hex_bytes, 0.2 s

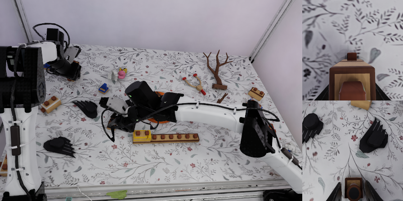R -41 661 425, -70 70 11, 15 0 99, 38. L -239 680 659, 15 88 45, 96 -2 -28, 54. Camera 699, 12 77 63, 99 -15 0

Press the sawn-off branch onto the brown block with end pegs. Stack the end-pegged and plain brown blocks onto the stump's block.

8008008008008008009A48047FC80780080080070D
